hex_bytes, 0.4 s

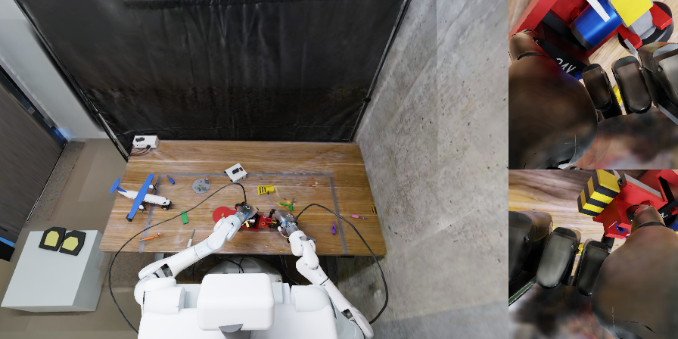R 102 1293 539, -48 87 13, -26 1 -97, 24, tips -27 -144 238, -26 -178 239, -7 -144 142, 13 -146 138, 32 -150 128. L 12 1328 557, 6 100 0, 24 -1 97, 64, tips -40 133 234, -42 212 235, -12 152 144, 5 158 133, 24 162 123. Camera 1373, 2 83 55, 100 -2 0

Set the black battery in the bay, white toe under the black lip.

7FE80380180080080079D7C18928267D47628228008008008008008008008008008018037F97F78018090607C17577EE7C28A47E7800800800800800800800800800
